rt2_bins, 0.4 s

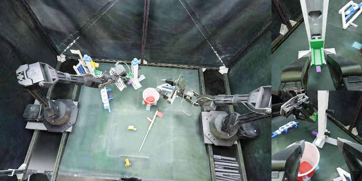R 184 -101 179, 44 87 -21, 89 -45 1, 60. L 263 79 107, 51 -71 -49, -81 -58 -1, 22. Camera -229 14 984, 42 2 -91, 8 -100 1

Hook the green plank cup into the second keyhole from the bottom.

0 128 128 128 128 128 128 0 129 127 128 128 128 128 255
